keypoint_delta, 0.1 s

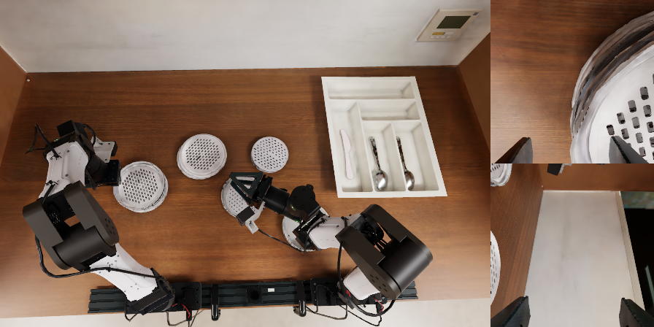R -12 750 242, -89 2 45, -1 -100 2, 49. L -378 868 274, 0 100 0, 100 0 6, 42. Camera 931, 2 93 36, 100 -2 0

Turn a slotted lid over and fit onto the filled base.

R500500500500504500500495500 L503508496497499496506500497
